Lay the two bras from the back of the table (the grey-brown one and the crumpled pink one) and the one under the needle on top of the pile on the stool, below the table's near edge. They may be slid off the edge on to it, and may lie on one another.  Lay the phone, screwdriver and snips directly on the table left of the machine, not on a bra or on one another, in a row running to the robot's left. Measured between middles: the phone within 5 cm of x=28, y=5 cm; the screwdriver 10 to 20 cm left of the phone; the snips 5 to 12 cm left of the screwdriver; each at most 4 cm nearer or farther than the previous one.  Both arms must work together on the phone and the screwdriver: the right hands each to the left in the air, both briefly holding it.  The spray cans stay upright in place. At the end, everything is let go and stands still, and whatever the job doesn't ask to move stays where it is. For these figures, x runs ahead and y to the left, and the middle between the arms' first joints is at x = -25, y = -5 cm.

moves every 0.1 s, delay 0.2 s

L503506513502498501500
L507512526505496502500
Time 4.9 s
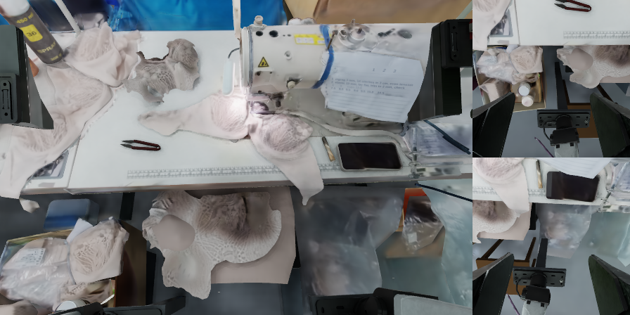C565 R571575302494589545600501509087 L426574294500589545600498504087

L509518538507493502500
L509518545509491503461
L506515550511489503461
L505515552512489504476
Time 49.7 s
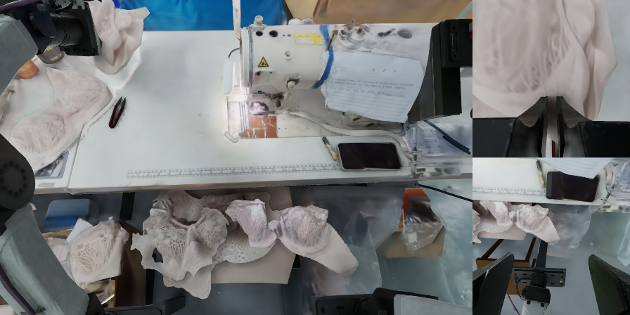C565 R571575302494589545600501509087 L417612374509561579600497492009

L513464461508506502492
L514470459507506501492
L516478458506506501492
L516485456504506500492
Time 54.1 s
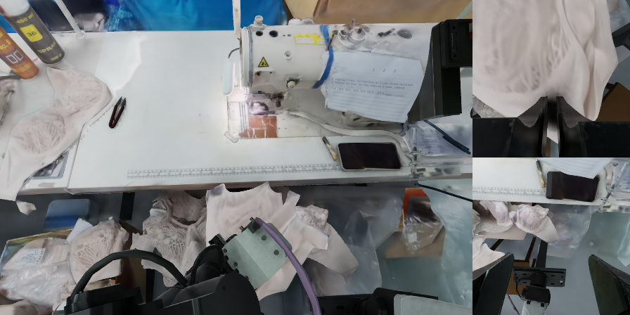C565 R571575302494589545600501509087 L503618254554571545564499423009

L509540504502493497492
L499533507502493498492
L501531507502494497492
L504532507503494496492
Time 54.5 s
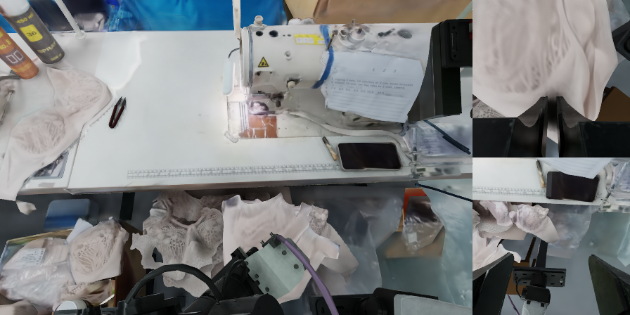C565 R571575302494589545600501509087 L509627251555571544564499423009

L500529506503494497492
L498534506502495498492
L500533506503495496492
L500527506503495496492
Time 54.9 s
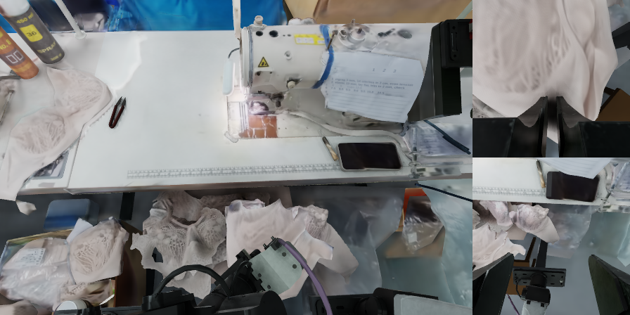C565 R571575302494589545600501509087 L511637252554571544564499424009

L497531507503495497492
L499530508503495496492
L497537509503495497492
L494540510502495497492
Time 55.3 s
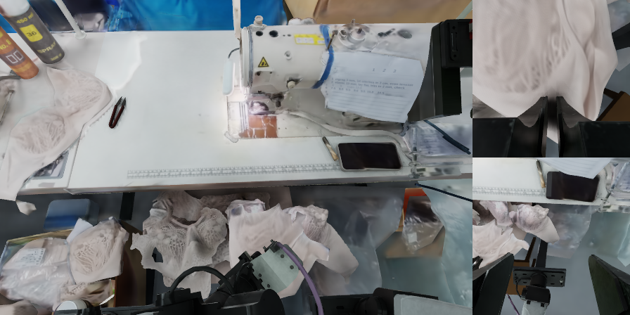C565 R571575302494589545600501509087 L512647252554571544564499423009

L495534512503496496492
L497528514503496494492
L499514511503497494492
L498507512503498495492
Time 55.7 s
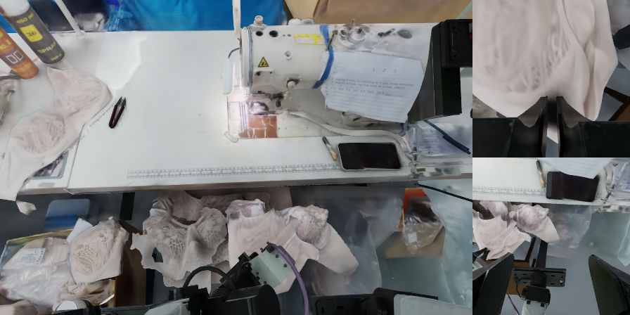C565 R571575302494589545600501509087 L512662253552572545566500425009

L497504514502499496492
L492506512
L489509511
L490508509
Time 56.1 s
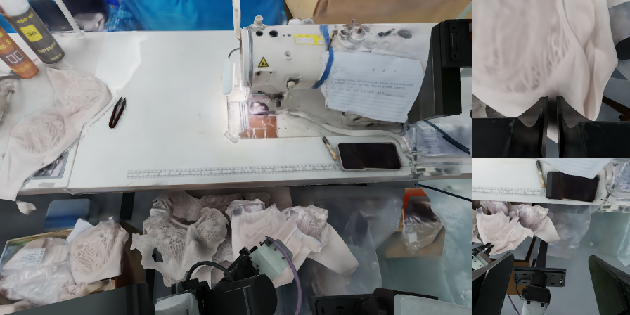C565 R571575302494589545600501509087 L514665257555569547567498426009

L490509509
L490507506
L491505505
L492504506
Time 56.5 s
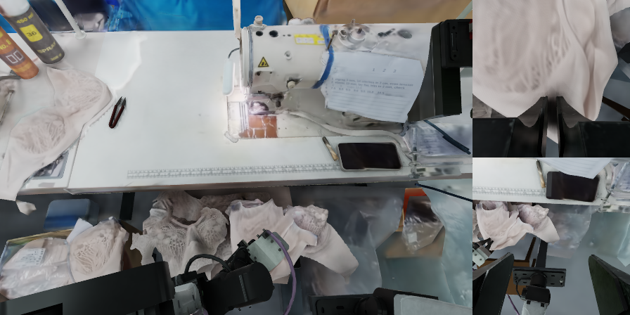C565 R571575302494589545600501509087 L513668261554569548567498426009

L491505507
L491506508
L492505506
L493503504
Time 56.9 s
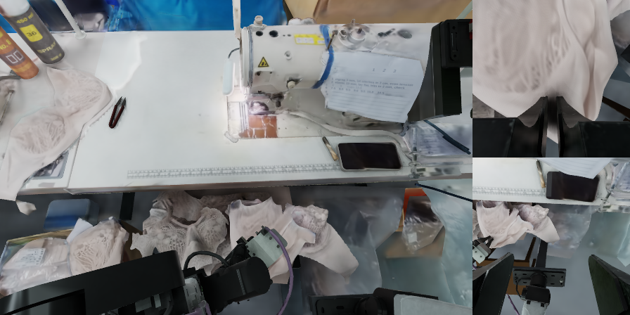C565 R571575302494589545600501509087 L513669262555569548567498426009

L495500502
L495499502501499500537
L494499502501499500537
L494500502501499500528
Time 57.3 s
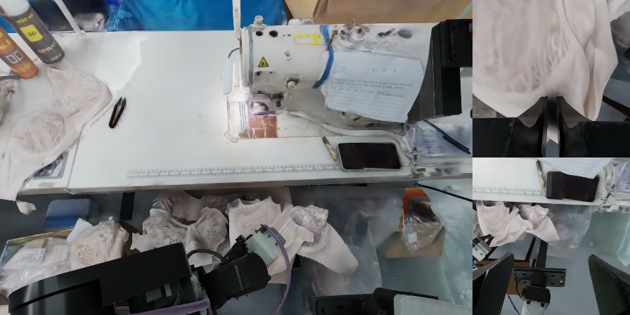C565 R571575302494589545600501509087 L512670263555569547567498426012

L493500501
L492502499
L491503498
L493503498
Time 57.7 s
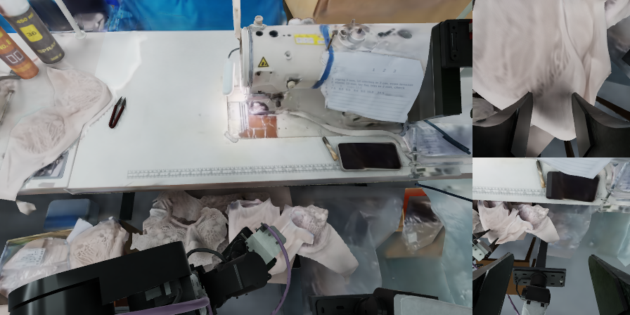C565 R571575302494589545600501509087 L513670264556568548567498426044

L496501499
hold
hold
hold
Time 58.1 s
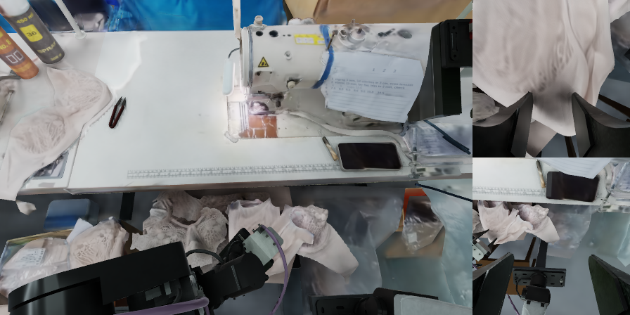C565 R571575302494589545600501509087 L511670264555569548567498426044

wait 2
R499510503504507499500 L499487499
R498520506507513498500 L498475498
R498526508511519497500 L497464498
R500521514516523495500 L495462496
R502514519519524495500 L483468497498503506540
R504512521520524495500 L475472500497505508540
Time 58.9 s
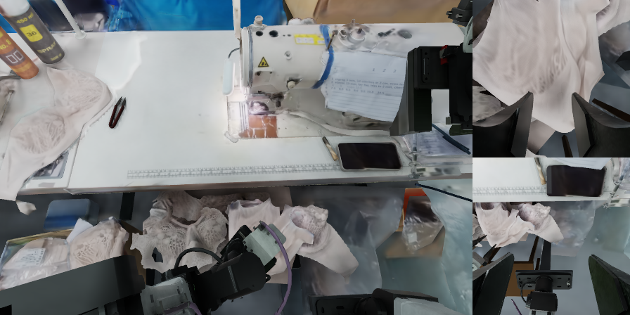C565 R569585300499590544600500501087 L513660264559564549567496426044

R505508521518522496500 L474477502497507509527
R506507519517521496500 L474477501496510509500
R505506518517520496500 L474477498495513509500
R504507516516520496500 L477472500496514507500
